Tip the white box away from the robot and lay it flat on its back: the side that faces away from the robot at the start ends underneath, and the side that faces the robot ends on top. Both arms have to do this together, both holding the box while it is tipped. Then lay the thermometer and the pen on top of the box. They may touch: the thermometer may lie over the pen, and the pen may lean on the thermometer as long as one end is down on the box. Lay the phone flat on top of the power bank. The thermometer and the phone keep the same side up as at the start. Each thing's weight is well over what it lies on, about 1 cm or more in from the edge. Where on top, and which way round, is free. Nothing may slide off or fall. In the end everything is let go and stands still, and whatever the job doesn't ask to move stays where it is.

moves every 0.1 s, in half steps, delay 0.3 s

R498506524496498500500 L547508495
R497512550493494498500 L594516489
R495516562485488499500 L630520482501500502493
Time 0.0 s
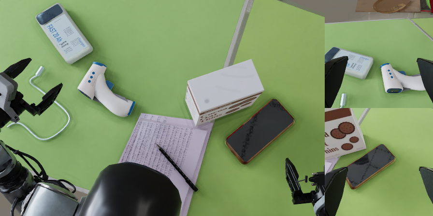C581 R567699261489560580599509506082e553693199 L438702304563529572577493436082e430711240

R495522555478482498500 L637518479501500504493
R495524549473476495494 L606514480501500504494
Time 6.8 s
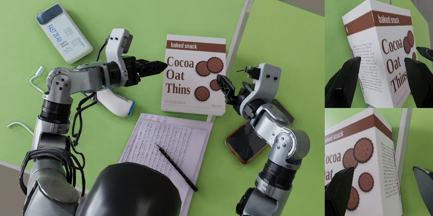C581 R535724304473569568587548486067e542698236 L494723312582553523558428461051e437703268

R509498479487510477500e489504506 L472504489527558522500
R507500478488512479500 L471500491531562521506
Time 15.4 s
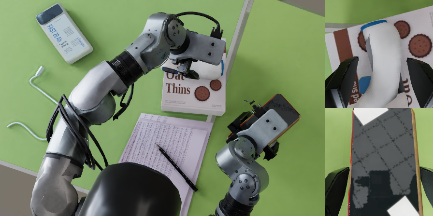C581 R554731279552574543564500423078e525711221 L517719312547587484467501406057e464676285

R355454511529420498490 L376476465494502496507
R356464515526420501490 L373482457493504494507
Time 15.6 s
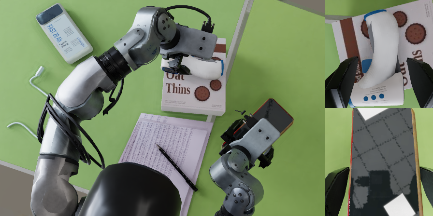C581 R548729275548571552572502430078e524712215 L511714313546587486468501405057e458674286

R358474520517418506490 L368486455494500485512
R364482518511420507490 L371486456494498479508
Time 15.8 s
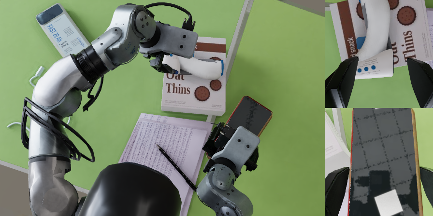C581 R536725275536564568586506449078e524711208 L500711312546588486469501405058e447673286

R366490524504418505490 L371488458496492478512
R363500523498418505490 L378484464499490481509
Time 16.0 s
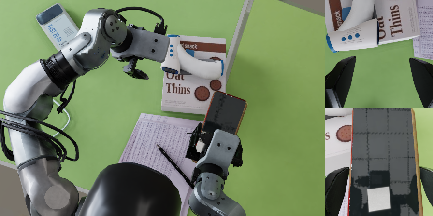C581 R524721277518559579596509472078e527711206 L486711309546587485471499404065e435673283

R367510526489418500490 L378484468505488490509
R369518525486420497490e520472612 L377484473507488495500
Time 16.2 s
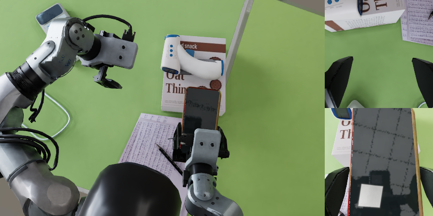C581 R513719280498555583599510496078e530710209 L473712305549585483473497404071e423672276

R368528529481422490490e508456625 L392488478509492501500
R371538533480424486490 L406492483508492504500
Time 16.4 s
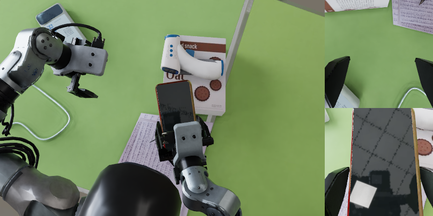C581 R502718283477554581597509521078e533709217 L460713301552584484478496403078e415667268

R380548538480434482490 L448496492504496500500
R397560544483442476490 L473498497
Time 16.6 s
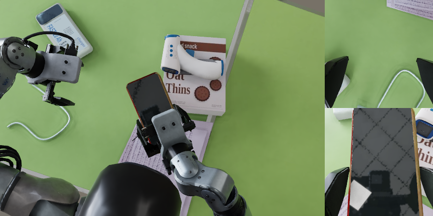C581 R490718286459557572589507545078e534706228 L448712298551585487481497402081e412660261

R418574543487456475490 L494500500
R439582544491466476490 L494500500
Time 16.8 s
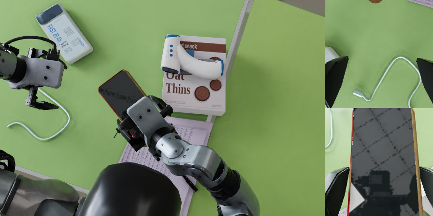C581 R478720289446562557575505565078e533700240 L441711297549586490482499402081e412655259

R471586536494484485490 L494500500
R488580532498494494490 L494500500
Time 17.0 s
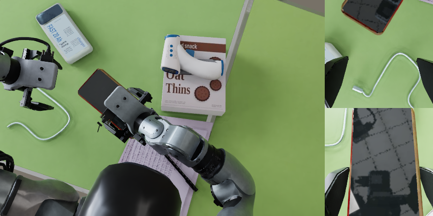C581 R468724292442569544562503578078e529694249 L440711297550586491482500402081e413654258

R502564523
R502546516
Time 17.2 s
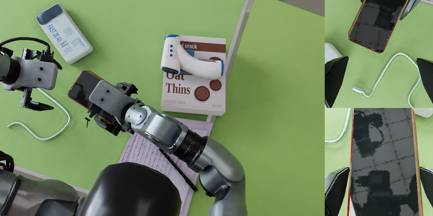C581 R462733295443575534552502585078e522690254 L439711297550586491482500402081e413654258

R502522512
R499506509
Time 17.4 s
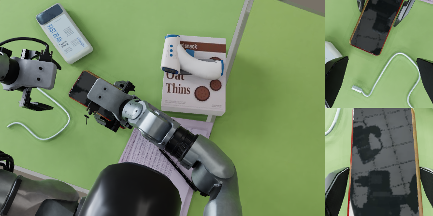C581 R462740297444576533552501585078e519691254 L439712297550586491483499401081e413654258

R500500506501502502514
R500500504501504502505
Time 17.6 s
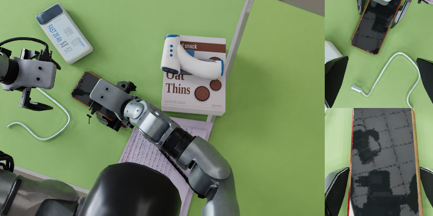C581 R463742298444576534552501585078e519691253 L439712297550586491484499401081e413654258

hold
hold
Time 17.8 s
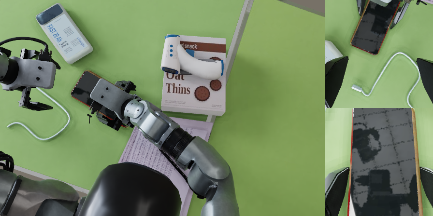C581 R463743298443575534552501586078e518692253 L439711297550586491484499401081e413653258

hold
hold
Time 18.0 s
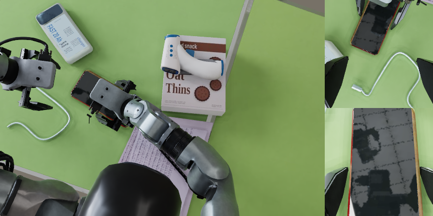C581 R462743298443575534552501585081e518692253 L439711297550586491484500401081e413653258

hold
hold
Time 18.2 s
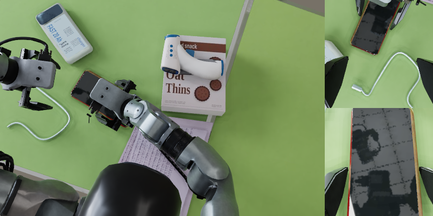C581 R462743298443574535553501585081e518692253 L439711297550586491484500401081e413653258

R502482495
R503464490
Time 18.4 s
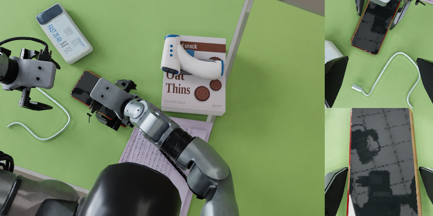C581 R462743298443574535553501585081e518692253 L439711297550586491484500401081e413653258

R513452465501496504500
R523450442503490509500
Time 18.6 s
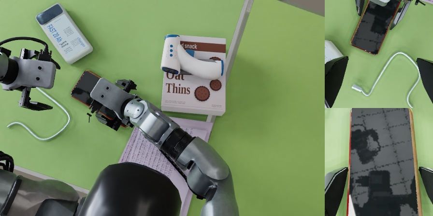C581 R463742298444575535553501585081e519692253 L439711297550586491484500401081e413653258

R545450419509484518490 L534526500505514496500
R553448406514480527490e612528422 L569550502510530492500
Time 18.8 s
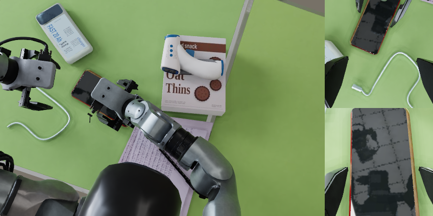C581 R464740298444575536554500584081e521692253 L439711297550586491484500401081e413653258

R570448395519486527483e621520389 L592584500517550489500
R580444394523492528488 L591596505526560488500
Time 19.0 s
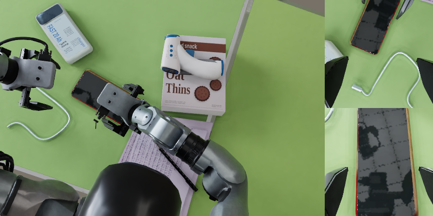C581 R470736291441573535552501586078e531694248 L440712297552585491483500401081e412656259

R593444395520508518482 L570596506523550494500
R595450394514520514487 L548588508520536497500
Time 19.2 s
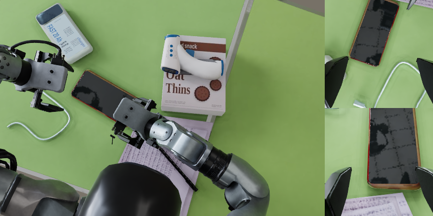C581 R476735284437569535550502587070e539695242 L447717297554583487473502404081e412661261

R596458396506534504486 L518556504511518502500
R603466402499544498492 L504528500505510502500
